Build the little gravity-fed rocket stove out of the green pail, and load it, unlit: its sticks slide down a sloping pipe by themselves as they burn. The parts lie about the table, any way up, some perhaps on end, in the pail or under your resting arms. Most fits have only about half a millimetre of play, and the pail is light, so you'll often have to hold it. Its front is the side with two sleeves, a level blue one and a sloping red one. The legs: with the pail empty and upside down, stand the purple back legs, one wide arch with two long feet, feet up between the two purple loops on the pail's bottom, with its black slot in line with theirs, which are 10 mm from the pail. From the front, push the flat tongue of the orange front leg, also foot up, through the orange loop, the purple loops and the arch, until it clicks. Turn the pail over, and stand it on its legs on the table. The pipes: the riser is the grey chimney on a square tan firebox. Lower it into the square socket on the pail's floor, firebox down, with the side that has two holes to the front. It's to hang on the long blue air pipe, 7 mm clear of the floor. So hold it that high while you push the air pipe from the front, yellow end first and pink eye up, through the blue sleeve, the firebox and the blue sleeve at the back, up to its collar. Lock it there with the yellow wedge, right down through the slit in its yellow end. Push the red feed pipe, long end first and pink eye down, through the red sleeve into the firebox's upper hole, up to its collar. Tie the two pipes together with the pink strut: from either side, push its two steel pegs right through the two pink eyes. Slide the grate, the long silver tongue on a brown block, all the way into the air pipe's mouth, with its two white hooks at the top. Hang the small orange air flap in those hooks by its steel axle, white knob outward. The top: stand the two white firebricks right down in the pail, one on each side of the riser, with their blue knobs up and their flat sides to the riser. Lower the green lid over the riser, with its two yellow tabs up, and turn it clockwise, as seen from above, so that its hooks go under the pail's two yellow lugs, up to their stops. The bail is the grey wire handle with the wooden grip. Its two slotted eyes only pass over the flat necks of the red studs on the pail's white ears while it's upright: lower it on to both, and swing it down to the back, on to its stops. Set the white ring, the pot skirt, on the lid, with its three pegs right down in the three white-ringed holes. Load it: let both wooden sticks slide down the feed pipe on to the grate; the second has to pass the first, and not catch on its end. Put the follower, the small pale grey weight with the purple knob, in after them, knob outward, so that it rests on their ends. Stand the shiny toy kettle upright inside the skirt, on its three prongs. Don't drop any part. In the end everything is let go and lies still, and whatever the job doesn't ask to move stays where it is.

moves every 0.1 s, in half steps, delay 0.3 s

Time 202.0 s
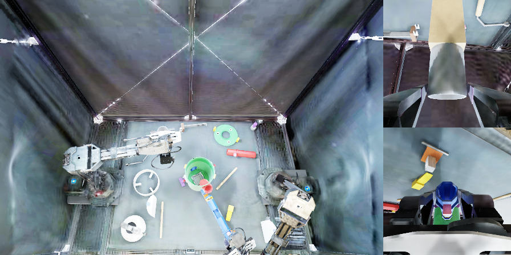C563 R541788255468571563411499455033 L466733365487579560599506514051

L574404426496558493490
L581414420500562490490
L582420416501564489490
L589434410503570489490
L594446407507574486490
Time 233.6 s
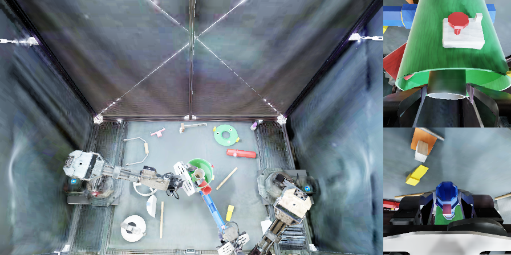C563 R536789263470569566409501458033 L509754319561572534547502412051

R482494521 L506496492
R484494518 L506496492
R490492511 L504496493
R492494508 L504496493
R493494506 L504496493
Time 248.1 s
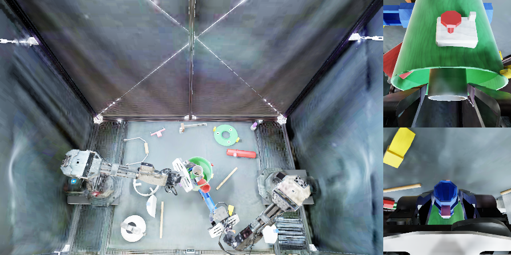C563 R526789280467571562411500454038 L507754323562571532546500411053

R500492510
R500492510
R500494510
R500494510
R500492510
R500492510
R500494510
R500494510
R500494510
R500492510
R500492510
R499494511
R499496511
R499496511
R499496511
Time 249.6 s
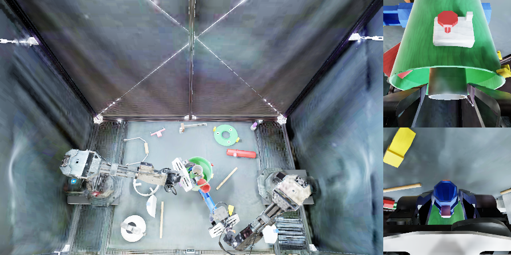C563 R526789280467571562411499454038 L507754323562571533546500411053

R499496511
R499496511
R500496508
R499496506
R501498504
R499498504
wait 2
R493498514
R488498528
R484500535
R485500531
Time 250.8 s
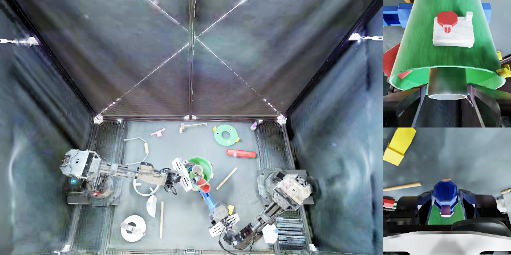C563 R526788281467571562411500454038 L507754323562571533546500411053

R487502524
R493502514
R495500512
R495500512
R493500514
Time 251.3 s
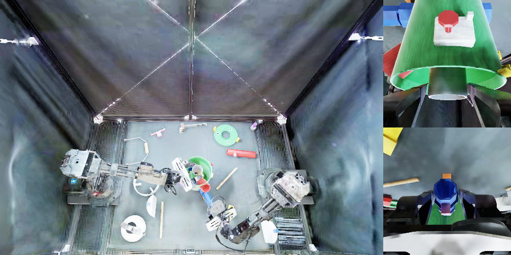C563 R523788288467571563411499454038 L507754323562571533546500411053

R494500516
R494502516
R496502509
R499502504
hold
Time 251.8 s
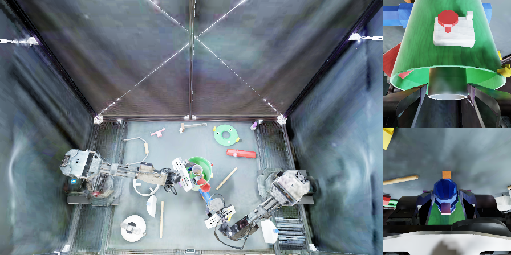C563 R522788290467571563411499454038 L507754323562571533546500411053

hold
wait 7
L500500500500500500510
L500500500500500500510
L500500500500500500506
hold
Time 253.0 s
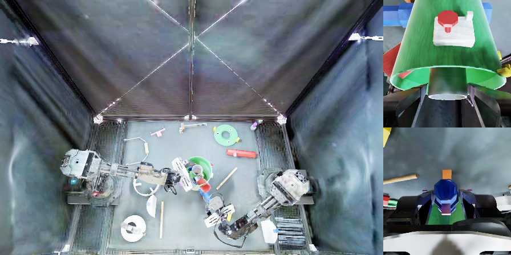C563 R522788291467571563411500454038 L507754323562571533546500411057

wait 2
L486486493
L472472486
L460442497499496511500
L453424511495490520500
L462430546484486537500
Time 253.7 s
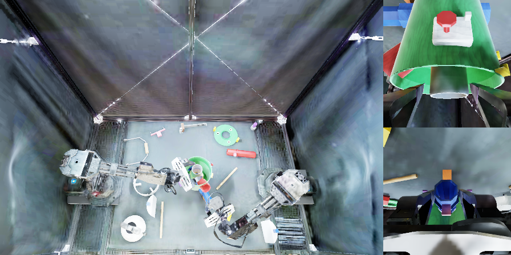C563 R522788291467571563411500454038 L506752323562571533547500412062

L473446573476486551500
L482484570473490548465
L487510548472496538465
L495522520475504525478
L499526511478508520500
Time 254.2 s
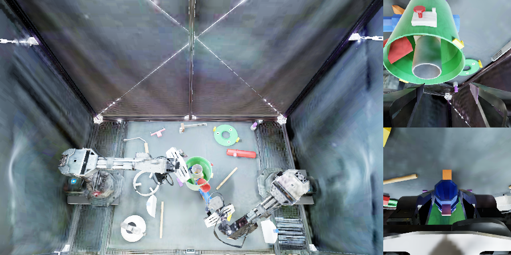C563 R522788291467571563411500454038 L496741333536589529552507415050

L500522510482506513500
L502520510488504509500
L503510505493502504500
L504504501
L506500499
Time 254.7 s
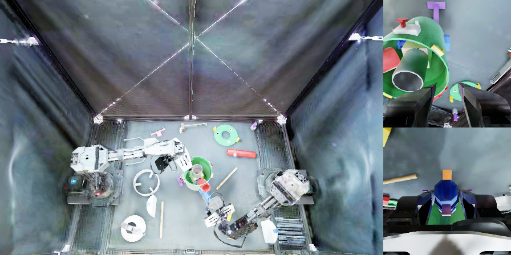C563 R522788291467571563411500454038 L495745336524596515548502412028

L506500501
L504500501
L506500501
L504500501
L507500502
L507500502
L506500501
L504500501
L504500501
L504500501
L504500501
L504500501
L509516502
L512530505
L512542507
L507534504
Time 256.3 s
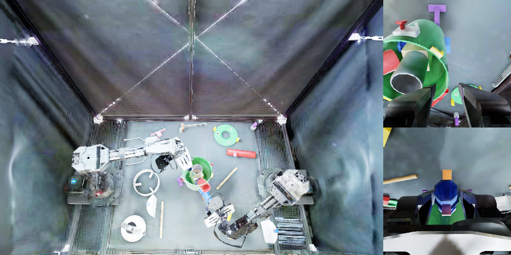C563 R522788291467571563411500454038 L495746336523597512547500412028

L505532505
L503530503
L503532503
L503530503
L503528503
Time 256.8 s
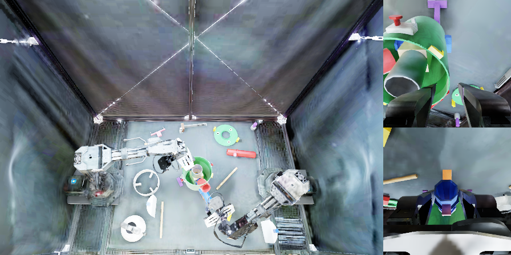C563 R522788291467571563411500454038 L497751337524596512547500412028

L501528506
L501526504
L501520504
L499516502
L498512500
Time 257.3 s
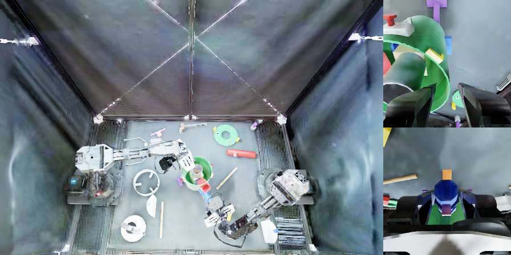C563 R522788291467571563411500454038 L498755338524596512547500412028

L498512500
L498512500
L498512500
L498512500
L498510500
L498508500
L498508500
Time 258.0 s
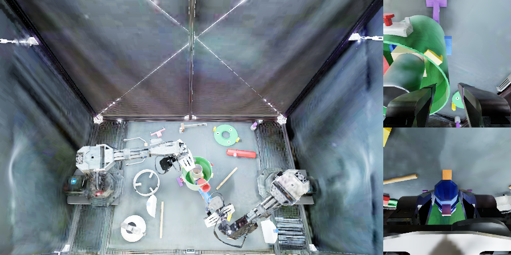C563 R522788291467571563411500454038 L498756338524596512547500412028

L498508500
L498508500
L498508500
L498504500
hold
L499502502500500502472
L500502500500500502472
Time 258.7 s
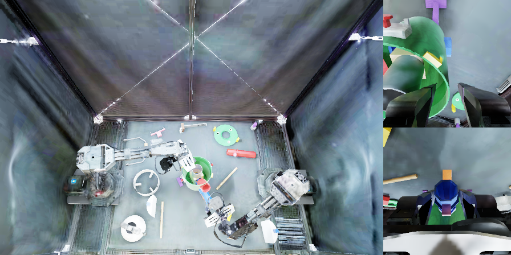C563 R522788291467571563411500454038 L498757338523597512547500412028

L500500500500500500486
hold
hold
hold
R494498510
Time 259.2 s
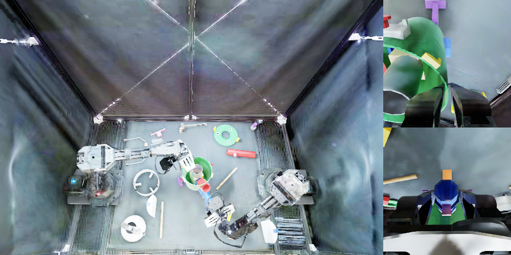C563 R522788291467571563411500454038 L498757338522597512547500412002

R490498517
R488500526
R489498530
R489498531
R491498529
R492498525
R493498522
